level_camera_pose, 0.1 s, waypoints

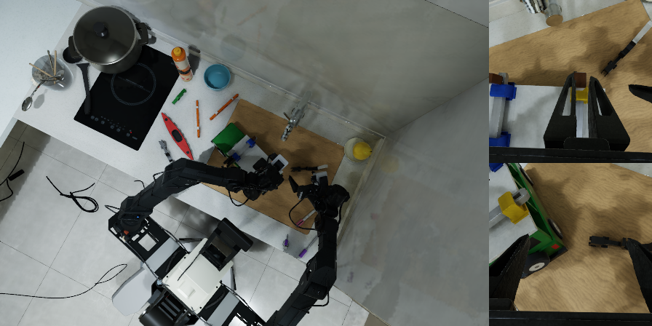R 223 1312 159, -37 54 76, 92 32 23, 92. L 121 1242 199, 49 65 59, 70 11 -70, 10. Camera 1458, 1 99 16, 100 -1 0
R556828290463554576592532523092 L530811300549565559570511430010

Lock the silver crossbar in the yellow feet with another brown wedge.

R556828290463554576592532523093 L531812300548564559570513429000
